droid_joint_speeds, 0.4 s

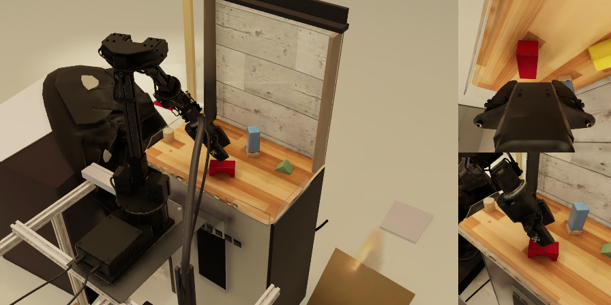R joints 17 1 50 -53 43 -65, 251 -20 66, 29 -50 -82, 85 52 -2, 46. Camera -514 -550 798, 65 44 -62, 56 -83 0

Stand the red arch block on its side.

[0.04, 0.04, 0.10, -0.09, -0.06, 0.18, 0.09]
